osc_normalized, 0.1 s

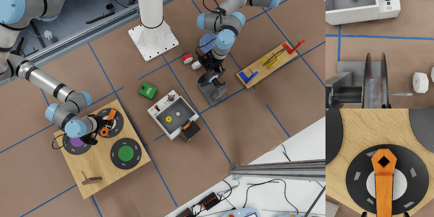R 395 -509 184, -23 30 -93, -79 -61 0, 55. L 446 138 218, 2 0 -100, -100 -2 -2, 3. Camera 787 -377 1445, -22 13 -97, 50 86 0

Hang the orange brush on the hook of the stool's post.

[0.005, 0.001, -0.105, 0.001, 0.000, 0.010, -0.26, -0.070, -0.001, 0.000, 0.000, 0.000, 0.000, 1.00]
